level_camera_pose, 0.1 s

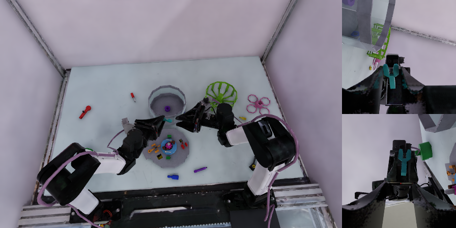R 25 777 408, -94 12 32, 4 97 -23, 33. L -54 792 418, 35 23 91, -4 -97 26, 22. Camera 923, -1 87 49, 100 1 0
R506694352406512532504597477033 L486698355535523591496403526022

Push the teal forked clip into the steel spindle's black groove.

L487696356535520592496403523009
